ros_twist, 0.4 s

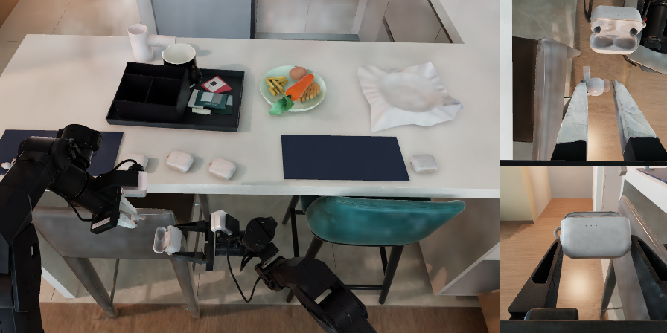R 367 176 0, -8 99 10, 100 8 0, 59. L 380 263 69, 10 -47 -88, -98 -19 -1, 23. Camera 5 15 751, 61 2 -79, 6 -100 2

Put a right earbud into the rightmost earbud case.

right_twist: {linear: {x: 0.000, y: 0.000, z: 0.000}, angular: {x: 0.00, y: 0.00, z: 0.00}}
right_gripper: {position: 0.019}
left_twist: {linear: {x: -0.006, y: -0.040, z: -0.020}, angular: {x: 0.04, y: 0.00, z: -0.10}}
left_gripper: {position: 0.000}
